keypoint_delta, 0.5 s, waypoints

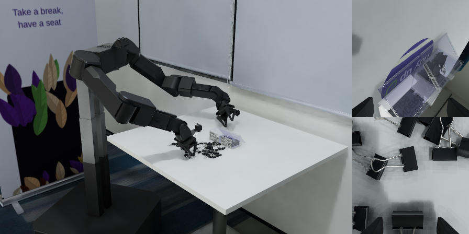R 71 782 1643, 34 91 23, 56 0 -83, 43. L 293 744 1950, 13 56 -82, 50 -75 -44, 60. Camera 802, 0 34 94, 100 0 0

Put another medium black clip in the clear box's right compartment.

R501508502501501496496501503 L500500500502497498498503502
